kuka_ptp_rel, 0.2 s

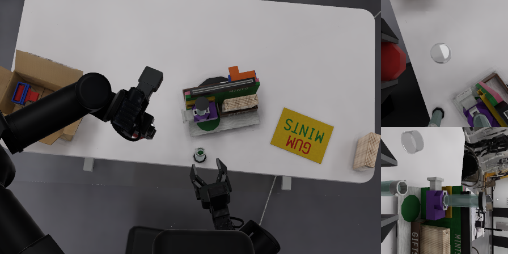R joints 12 -23 49 -100 -13 -1 -29, 322 -1 125, 87 34 -36, 37 -93 1, 63. L joints -71 50 -86 -99 145 56 70, 377 189 229, -1 0 -100, -30 -95 1, 48. Camera 130 17 1420, 22 3 -97, 14 -99 0

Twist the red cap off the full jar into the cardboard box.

R: PTP_REL {A1 -1.31, A2 0.63, A3 -0.41, A4 0.18, A5 0.05, A6 0.02, A7 0.18}
R: GRIP(63.5)
L: PTP_REL {A1 -0.60, A2 1.58, A3 0.12, A4 0.63, A5 -0.06, A6 1.70, A7 -0.27}
L: GRIP(3.7)
